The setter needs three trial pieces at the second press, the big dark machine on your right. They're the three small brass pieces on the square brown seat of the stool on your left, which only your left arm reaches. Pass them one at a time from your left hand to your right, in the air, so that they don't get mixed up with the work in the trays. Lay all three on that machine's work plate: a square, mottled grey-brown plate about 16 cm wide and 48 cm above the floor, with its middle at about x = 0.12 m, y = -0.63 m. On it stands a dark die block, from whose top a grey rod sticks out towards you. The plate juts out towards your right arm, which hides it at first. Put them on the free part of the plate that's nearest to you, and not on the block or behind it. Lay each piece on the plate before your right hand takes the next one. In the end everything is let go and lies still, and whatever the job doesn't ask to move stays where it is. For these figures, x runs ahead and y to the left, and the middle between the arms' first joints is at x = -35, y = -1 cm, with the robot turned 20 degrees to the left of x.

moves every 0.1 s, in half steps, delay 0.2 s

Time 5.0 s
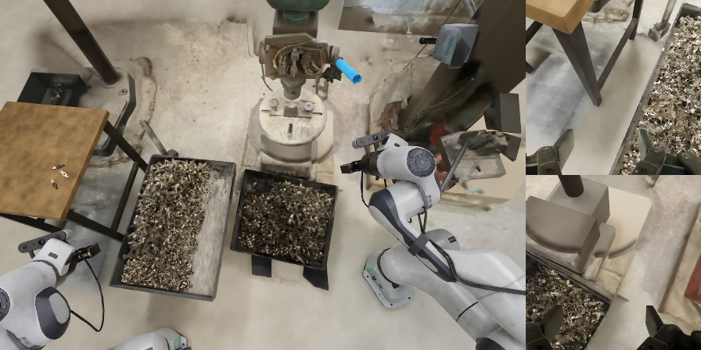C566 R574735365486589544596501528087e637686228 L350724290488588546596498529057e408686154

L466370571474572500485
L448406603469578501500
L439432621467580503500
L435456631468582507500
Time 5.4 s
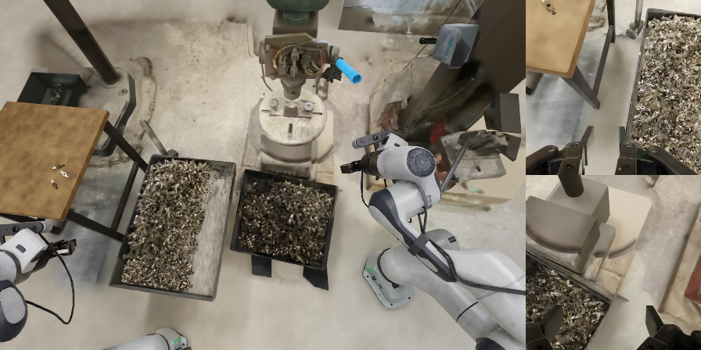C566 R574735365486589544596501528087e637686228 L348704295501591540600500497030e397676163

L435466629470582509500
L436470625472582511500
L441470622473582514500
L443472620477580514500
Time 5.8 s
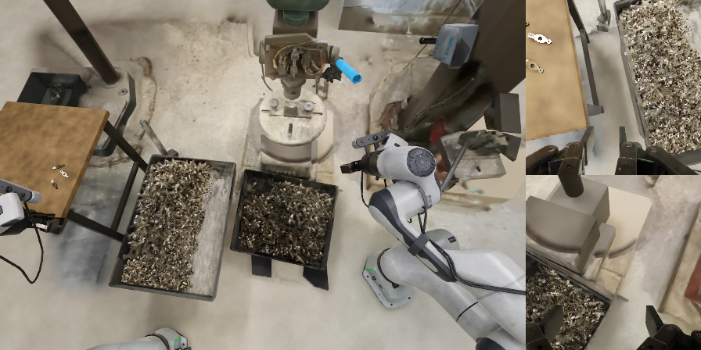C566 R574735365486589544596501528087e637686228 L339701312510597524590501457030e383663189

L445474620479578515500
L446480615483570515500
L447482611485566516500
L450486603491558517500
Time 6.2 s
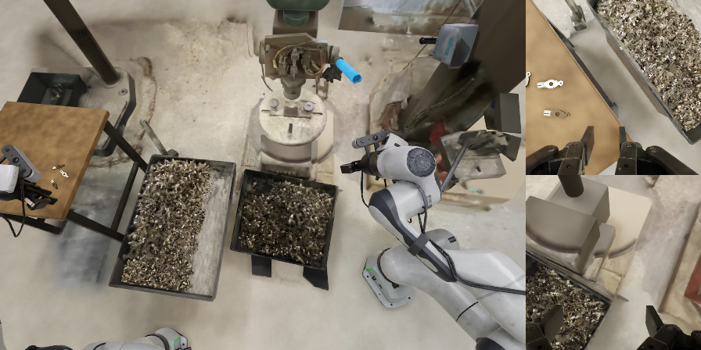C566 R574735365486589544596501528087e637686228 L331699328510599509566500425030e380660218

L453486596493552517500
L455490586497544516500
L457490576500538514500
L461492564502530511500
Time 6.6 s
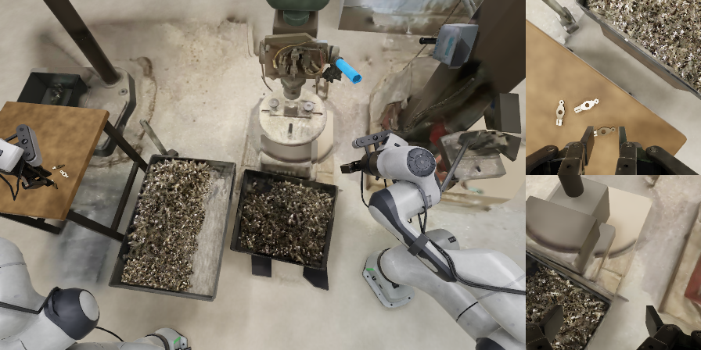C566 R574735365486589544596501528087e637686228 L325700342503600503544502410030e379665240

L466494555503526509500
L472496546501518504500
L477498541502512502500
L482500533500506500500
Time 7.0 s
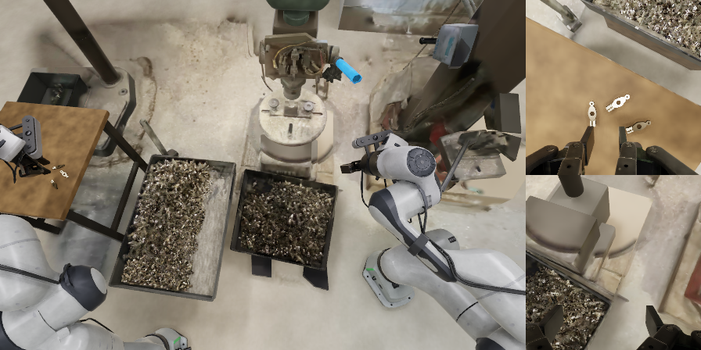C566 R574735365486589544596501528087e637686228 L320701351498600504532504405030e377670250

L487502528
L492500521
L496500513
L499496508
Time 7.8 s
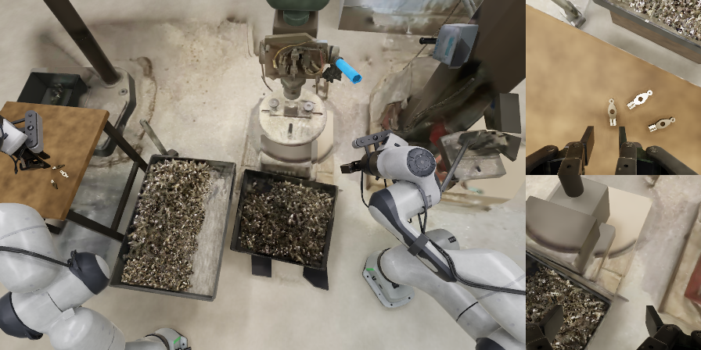C566 R574735365486589544596501528087e637686228 L317702356497600503531504405030e375674257

L502492502503504496500
L502492502
L502492502
L502494500
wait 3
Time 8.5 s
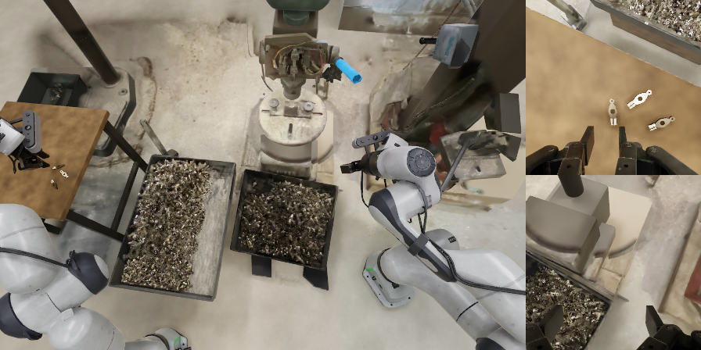C566 R574735365486589544596501528087e637686228 L317701356498600505529505405030e374674257

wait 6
L497504493
L496508489
L496520487498496500500
L496532487498492500500
L496530487498492500500
L498530489500490500500
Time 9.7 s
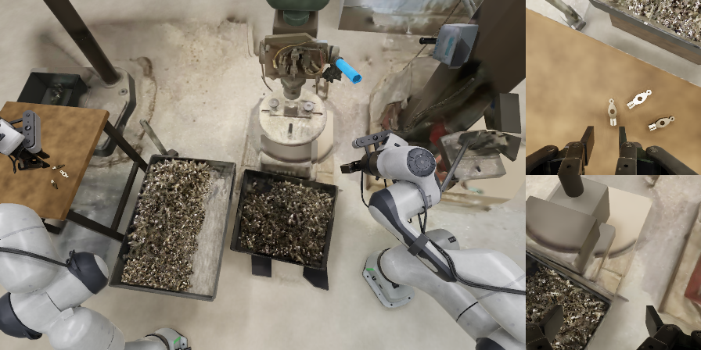C566 R574735365486589544596501528087e637686228 L317703356499600504529504404030e374675257

L502526488500490502500
L504524489500488502500
L508518487500490502500
L509518485500490502500
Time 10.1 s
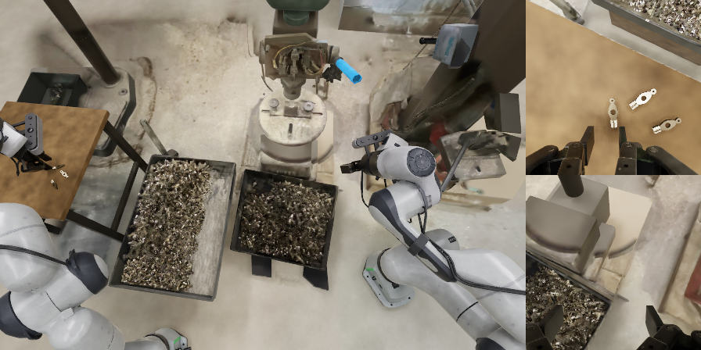C566 R574735365486589544596501528087e637686228 L315707356499600503531503405030e374674257

L509518485500490502500
L507516485500490502500
L507516483499490504500
L507514485499492504500
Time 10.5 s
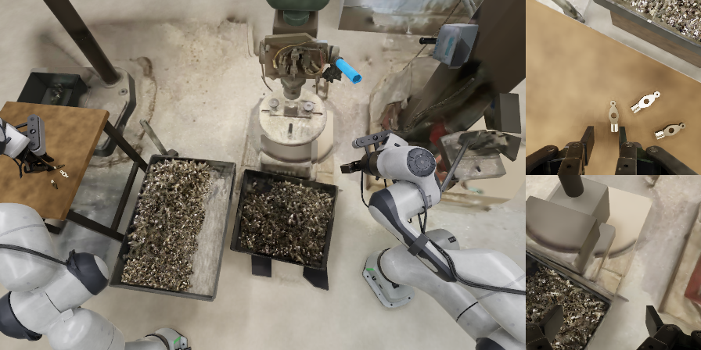C566 R574735365486589544596501528087e637686228 L316709356500600503533503406030e375674256

L509510485499492504500
L509506485499492504500
L507504485499492504500
L507504485499494504500
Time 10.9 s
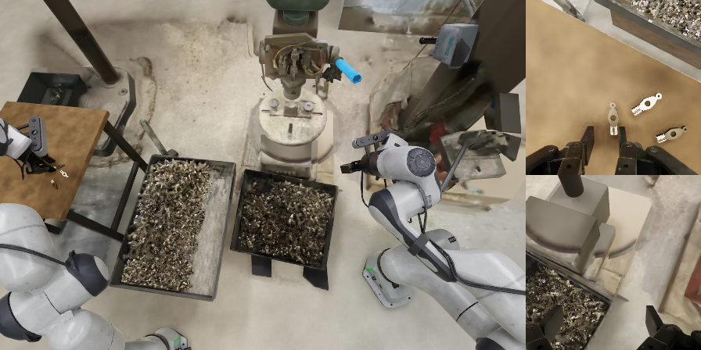C566 R574735365486589544596501528087e637686228 L316711356501600503534502406030e375674256

L505504485499494504500
L505504485499494504500
L505502485499494504500
L505502485499494504500
L505502485499494504500
L505502485499494504500
L505502485499494504500
L507504485499494504500
L508510487
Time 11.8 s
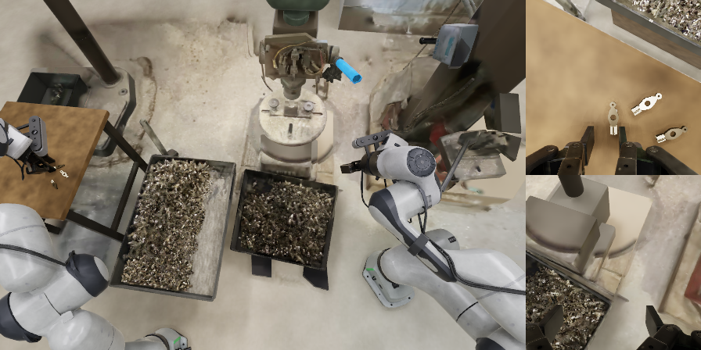C566 R574735365486589544596501528087e637686228 L316710356499600503535503406030e376673255

L506518489
L499522492
L497524493
L495522493
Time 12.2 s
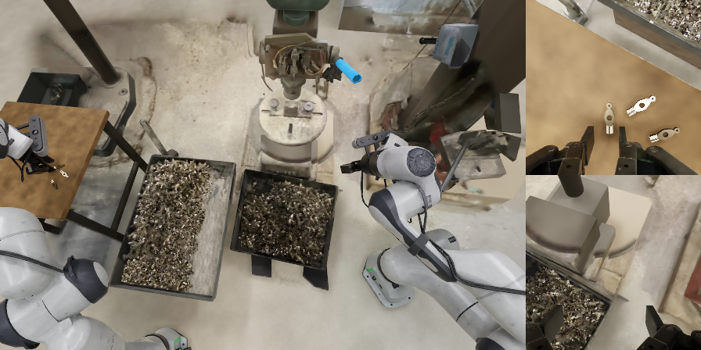C566 R574735365486589544596501528087e637686228 L317708355498600504536505407030e377671253

L497520493
L497518493
L497518495
L497518495
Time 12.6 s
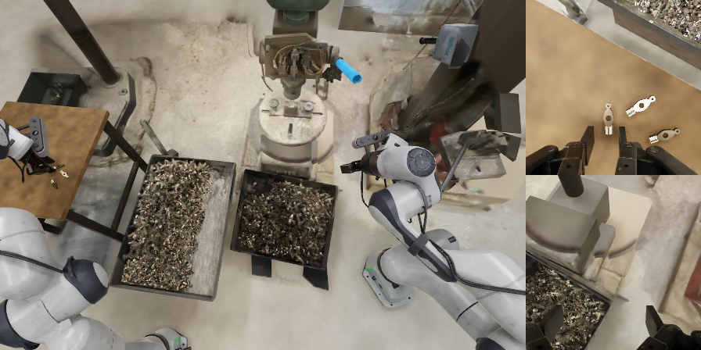C566 R574735365486589544596501528087e637686228 L317709355498600504536504407030e377671252

L497518495
L497518495
L497518495
L497516495
L498512498
L498506500
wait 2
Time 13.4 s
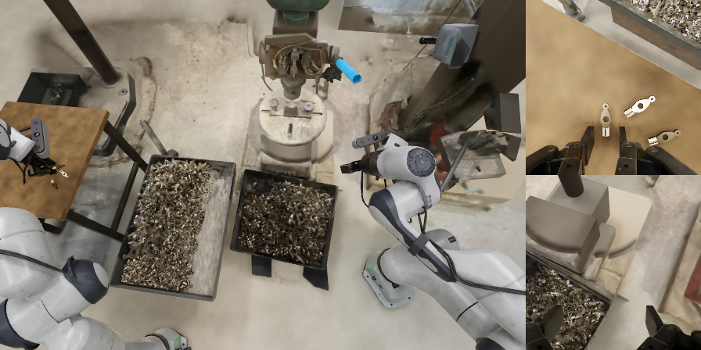C566 R574735365486589544596501528087e637686228 L317711354498600503536503407030e377671252

hold
L498500500500500500470
L498500500500500500470
L498500500500500500471
L498500500500500500486
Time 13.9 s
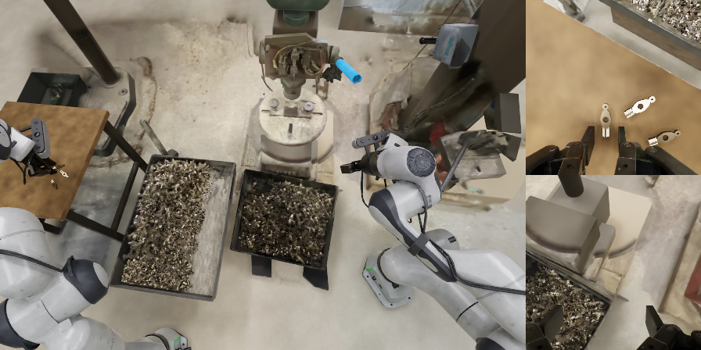C566 R574735365486589544596501528087e637686228 L317711354498600503536503407014e377671252

L500500500500500500493
L500500500500500500493
L500500500500500500493
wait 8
R495494493500498500500 L500490500
R492488486500496502500 L500478500
R481474470500490502500 L502452500
R471462455499484504500 L502428500
R460444436499476506500 L529410495498502498493
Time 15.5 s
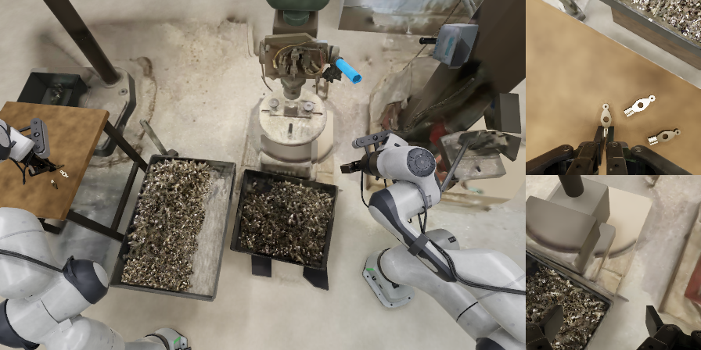C566 R573735365486589544596501529087e638687228 L317710354498600503536504407007e377671252

R453430421499472508500 L554406495499502494493
R452424413498466512500 L605430491498504489493
R452422411498464512500 L642452486496506487493
R452426411498460514500 L673472475494508485493
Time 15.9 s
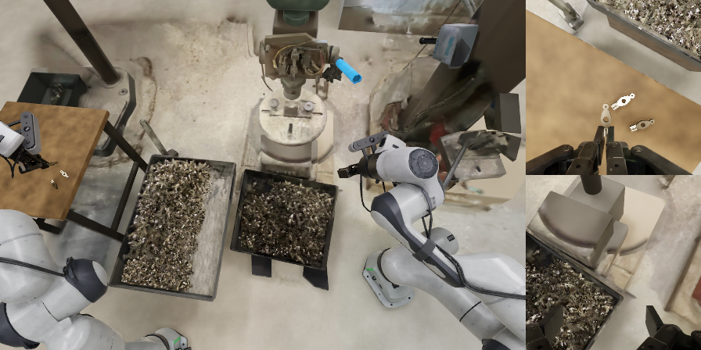C566 R567728357481589541592502539087e643689228 L323696350499600502536503407007e377671252

R454428413498460514500 L690480459493508483493
R454432413498458514500 L693488441493510481493
R454432413498458514500 L692492431495510479493
R454434413496456513460 L687496424496510477493
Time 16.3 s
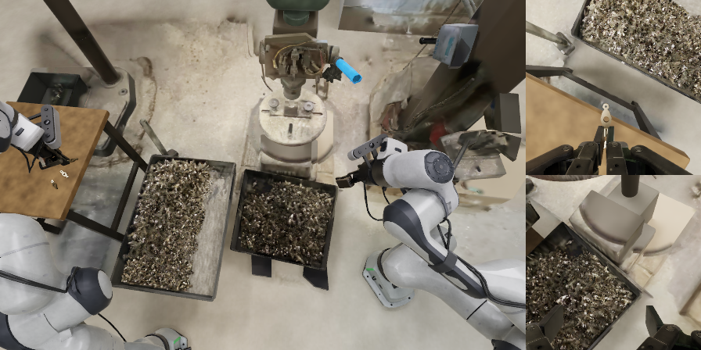C566 R559718346469588536583507555087e651692230 L349691349505600501533499406007e382667246

R454434415496456513460 L685498424496512477493
R456434415496454513460 L683500426497512479493
R456434415496454513462 L684502430498512477493
R456434415496454513478 L686502432498510475493
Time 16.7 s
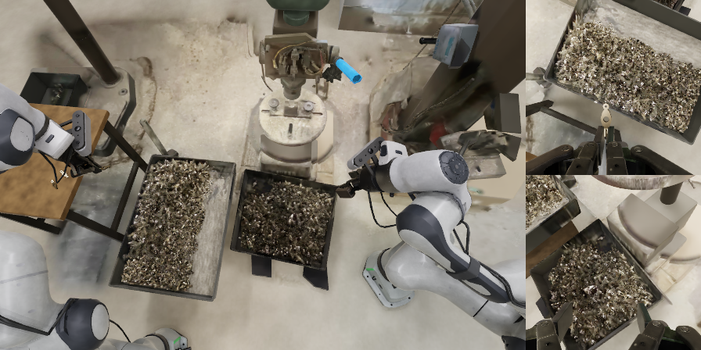C566 R552709335458586527570512570056e659693234 L376690339515599497527493404007e386662233

R453436417496454511486 L688502433498510473493
R453436417494454511500 L686500432498510473493
R451438419494454511500 L684500430498508473493
R447438420494454509500 L683498428496508473493
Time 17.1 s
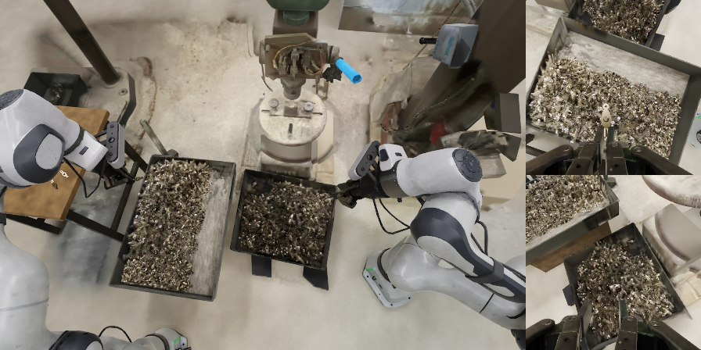C566 R546701323448584517553516583033e664693240 L404691330524597494521489403007e387660222

R444438422492456509500 L681498425496508473493
R442440421492456509500 L679498423496508473493
R440440421493458507500 L679500423496508473493
R440442421495458507500 L676500420495506473493
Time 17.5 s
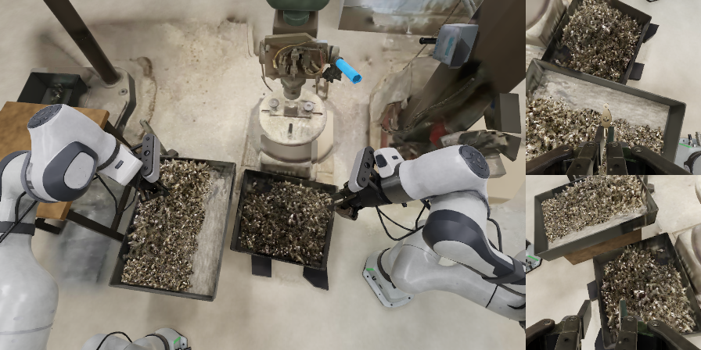C566 R538693312441581505534519592033e668690248 L431691320534594491514485402007e387659214

R438444421495460507500 L674500420494506475493
R436448420495462507500 L666500419494506477493
R435452420495464505500 L660502420494504477493
R434462426497470506500 L647502424495504479493
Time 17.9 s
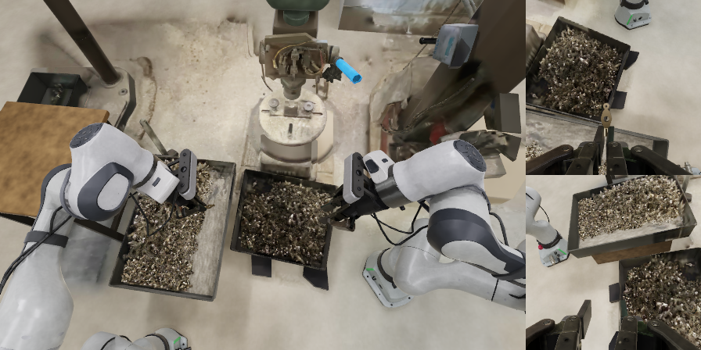C566 R530686301439578492516522596033e668685255 L458693308543590487508482402007e387659209

R431470431497474506500 L634502427495502481493
R431484442499482504500 L617500431495502483493
R434494448499488504500 L606498435495502483493
R442506458500492502500 L591496442494500485493
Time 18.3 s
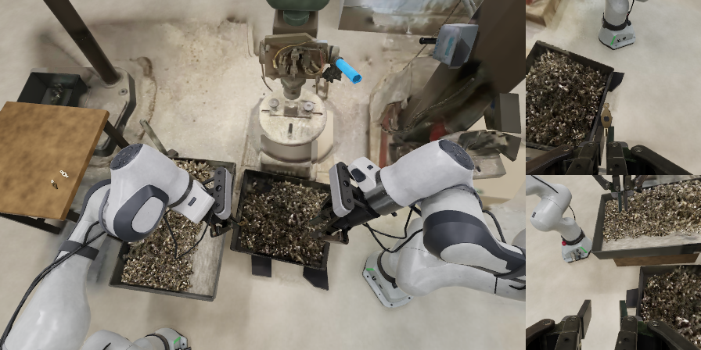C566 R522682291439577483503524597033e665680261 L479695297548586483504479402007e388659205

R449512465 L580496449496500485493
R458514475 L567496455496500487493
R463516479 L560494459496500487493
R470516483 L548492466496498489493
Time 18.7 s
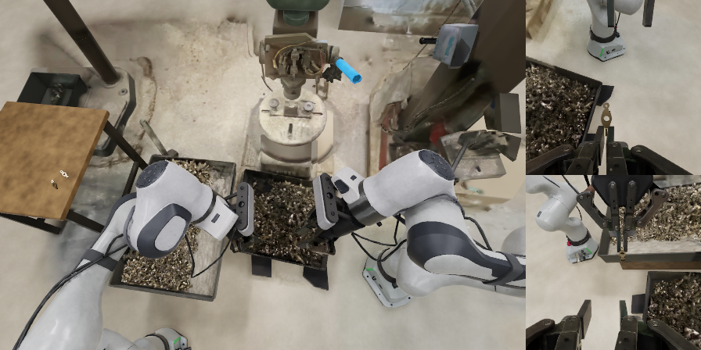C566 R515685286439578482501523597033e662677262 L491698289551584481501478403007e388659203

R474516485 L543490471496498489493
R480514486 L535488475498498489493
R484512487 L530486481498498489493
R486510487 L523484486497498491493
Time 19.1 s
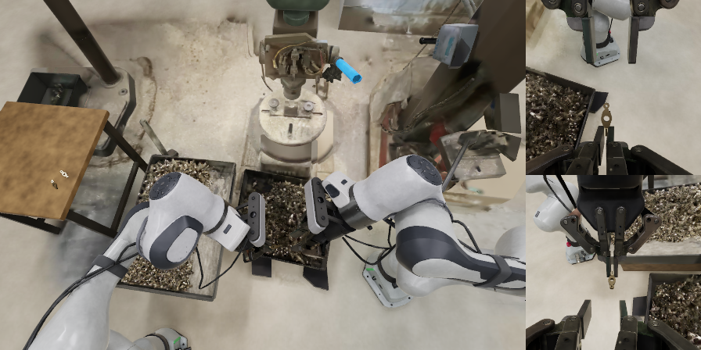C566 R511687285440578482501523597033e660676262 L497699284552583480500477403007e388659202

R488508488 L518482489497498491493
R490506488 L515480492497498491493
R492504488 L515480496497498491493
R492502488 L513480498497498491493
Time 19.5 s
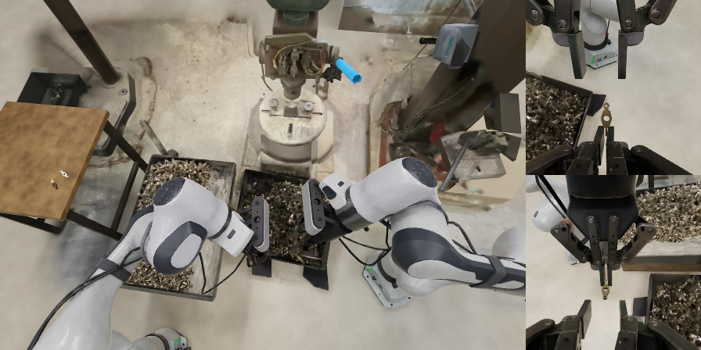C566 R510688285440578482501523597033e660675263 L499700282553583480500477403007e388659201

R494500489 L513480498497498493493
R495500491 L513480498497498493493
R495500493 L513480498497498493493
R497500493 L512480500497498493493
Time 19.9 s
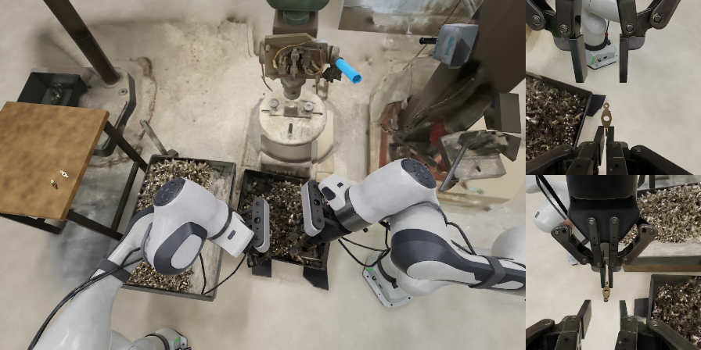C566 R510688284439577482501524597033e660675263 L499700282553583480500477403007e388659201

R497500493 L510478500497498491493
R497500493 L510480502497498493493
R497500493 L508482501499498494493
R497500495 L506484503
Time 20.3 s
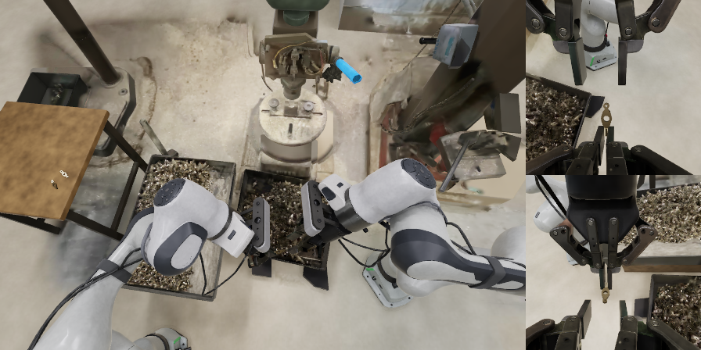C566 R510688284439577482501524597033e660675263 L500699281554582480500476403007e388659201

R497502495 L506484503
L506484501
L506486501
L506486501
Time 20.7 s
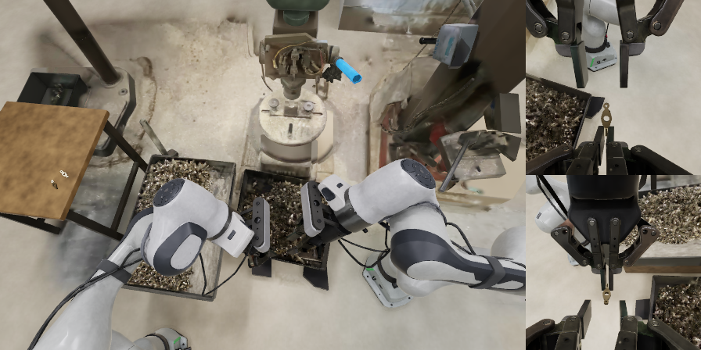C566 R510688284439577481500524597033e660675263 L500699281554582480500477403007e388659201

L506486501
L506486501
L506486501
L504488503
L501492504
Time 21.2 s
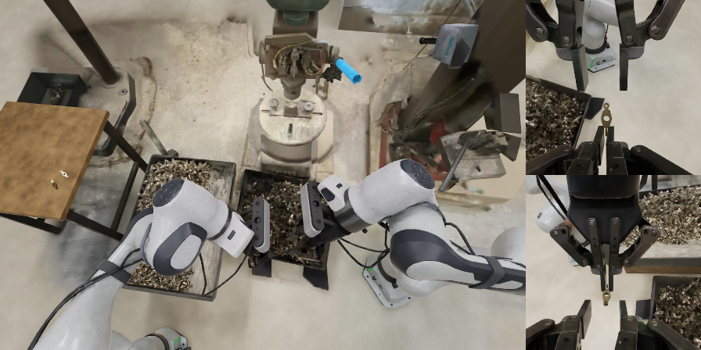C566 R509689284439577481500524597033e660675263 L500699281555581480500476403007e387659201

L499494504
L499496504
hold
hold
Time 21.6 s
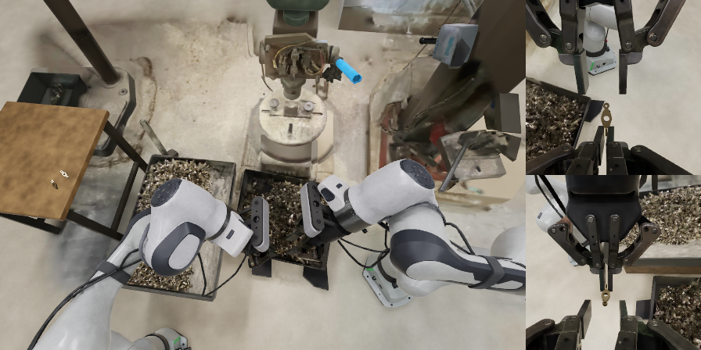C566 R509689284439577481500524597033e660675263 L500698281556580480500476403007e388660201

hold
R496504499
R492508497
R487516496
R481522493
R485518495
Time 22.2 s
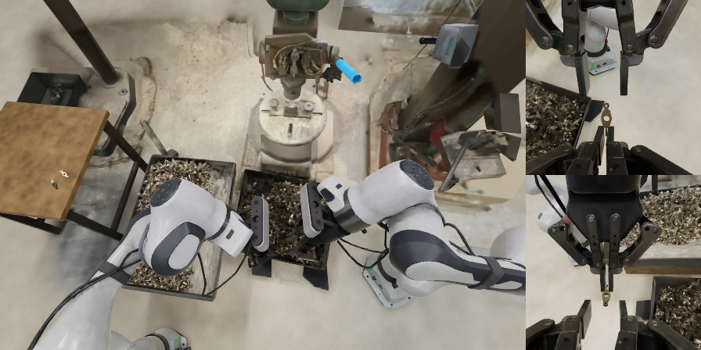C566 R509689283438576481500524597033e660675263 L500698281556580480500476403007e388660200

R482518497
R482516497
R482516497
R484514497
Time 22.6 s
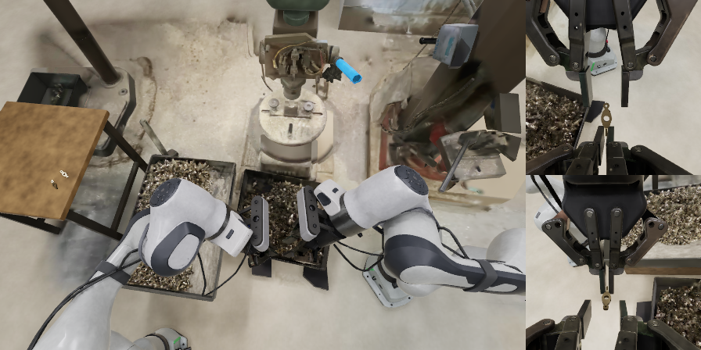C566 R507692282438576481500524597033e659675263 L500697282556580481500476403007e388660200

R484512497
R484512497
R486510498
R488510498
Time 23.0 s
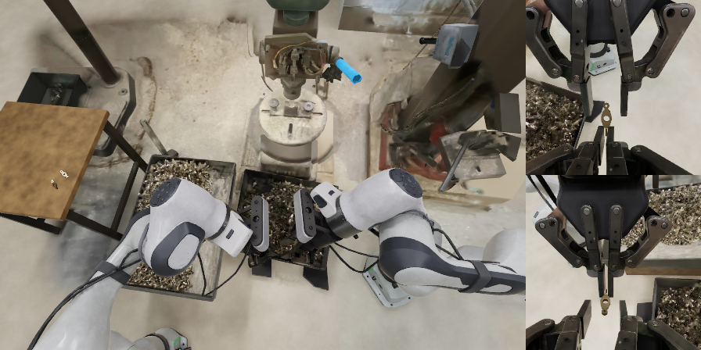C566 R505694282438576481500524597033e659675263 L500697281556580480500476403007e388660200

R488508498
R490504500
R492502501
R494502501
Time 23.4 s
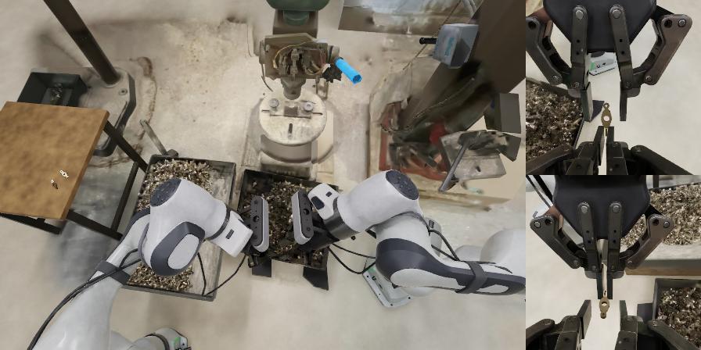C566 R504695282438576481500524597033e658674263 L500697281556580480500476403007e388660201

R494500499
R494500499
R494500499
R494500499
R494500501
R494500501
R496500501
hold
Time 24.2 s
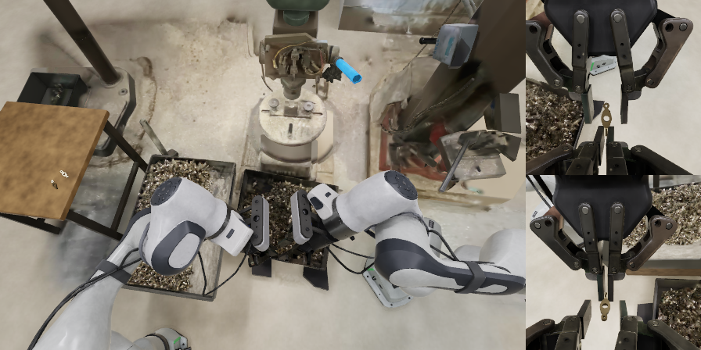C566 R504696282438577481500524597033e658674263 L500697282556580480500476403007e388659201

R498498500
R498496500
R498496500500500500466
R498496500500500500466
R498496500500500500467
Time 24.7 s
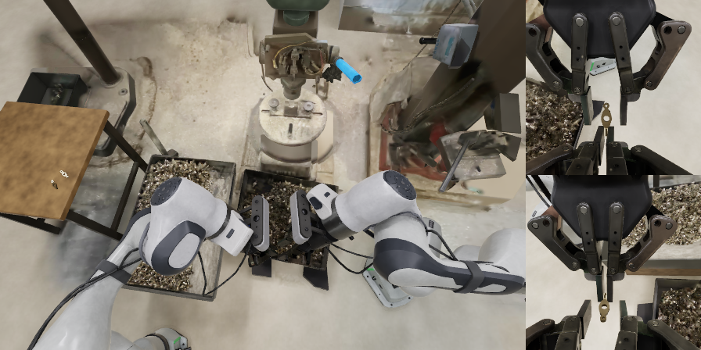C566 R504696282439577481500524597033e658674263 L500697282556580480500476403007e388659201

R498496500500500500482
R498498502500500500489
R498498502500500500489
R498498502500500500489
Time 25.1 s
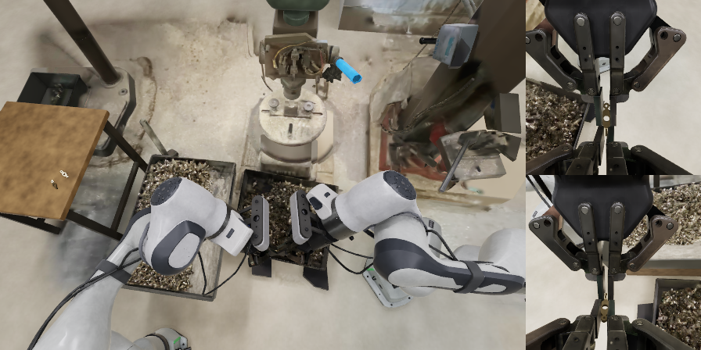C566 R504696282439577481500524597010e658674263 L500697282556580480500476403007e388659201

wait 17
L502500500500500500518
L502500498500500500518
L502500498500500500518
L502500500500500500507
R506506499
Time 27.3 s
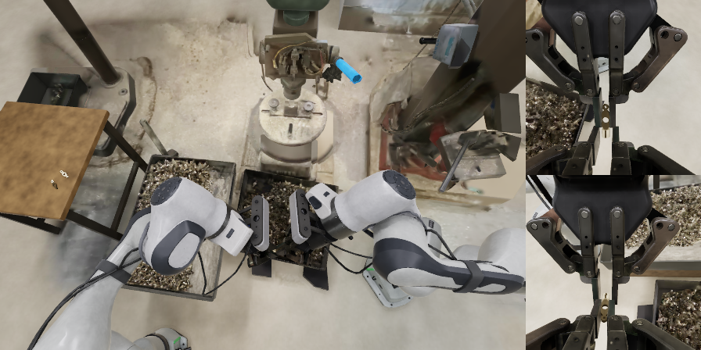C566 R503695282438576481500524597010e657673263 L500697281556580480500476403025e388659201

R509506497
R509506497
R509506497
R509506497
R509506497
R509506497
R524498502 L485492508
R537488506 L471484513
R567472526502508500490 L438470532500492502500
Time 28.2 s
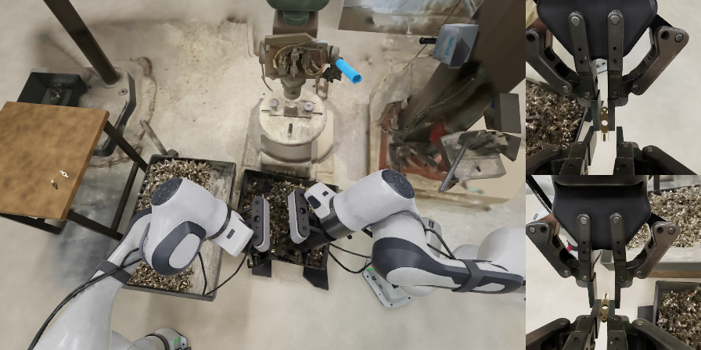C566 R503695282438576481500524597010e657674263 L500697281556580480500476403024e388659201

R592454546504516503490 L407462545501484506500
R621444577508532503490 L369458565502470511500
R641442599508548503490 L343458577504458515500
R652448611510560502490 L328462578501444518500
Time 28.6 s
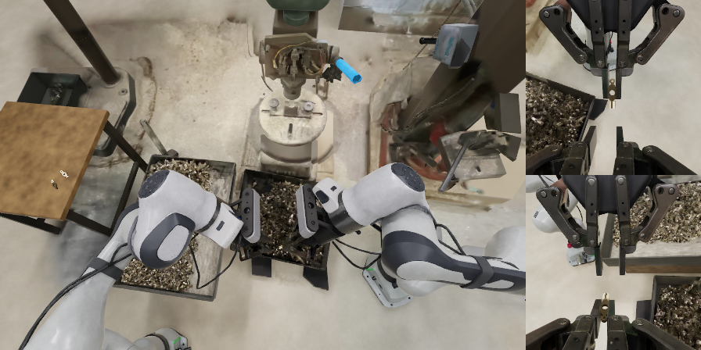C566 R511691287438577483503525597010e661678260 L492693288557581483505477403024e387660200

R655458616510566502490 L323468575500438522500
R653468613512570500490 L324474569498434524500
R652474611512572500490 L327480566496430524500
R650478607510576500490 L329484562494428523509
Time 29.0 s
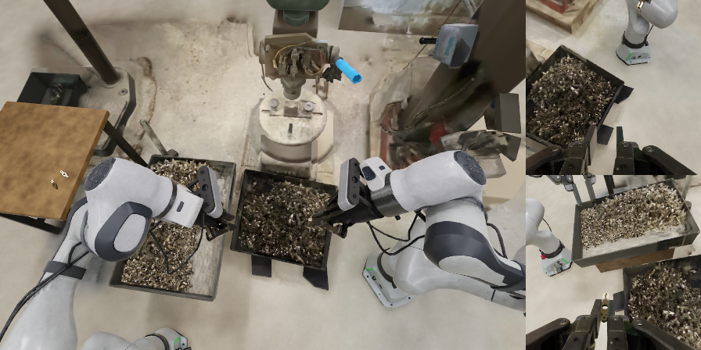C566 R532682303436577504530521593010e667688249 L467687302552585500533480408024e385660196

R651480601510578500490 L328488560492426523509
R655478593511578498490 L329490554490424523509
R658476588511578496490 L327490552488422522500
R661474580511580496490 L328492548486422520500
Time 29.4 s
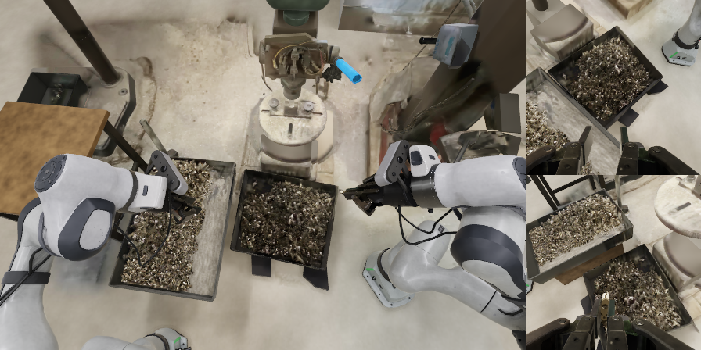C566 R554679319443577529561516577010e664698235 L442684313540590515565484425033e386661193

R664470575511580496490 L328492546484422520500
R667472565509580495490 L328494548483422519500
R670472559509580495490 L327496550479422517500
R676474550507578493490 L329500552477422514500
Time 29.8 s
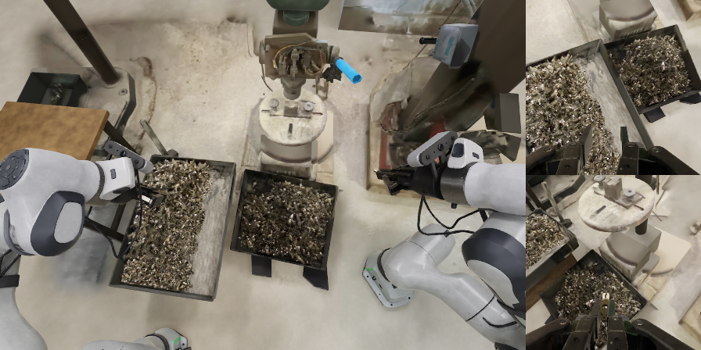C566 R577676331461577551586510550010e655704224 L416683320524594523589488456033e388661194

R679474545507578493490 L327500552477420514500
R681478535507576493490 L323502549476422512500
R684480527505574493490 L324500545476422510500
R686486517505570493490 L320502542476424508500
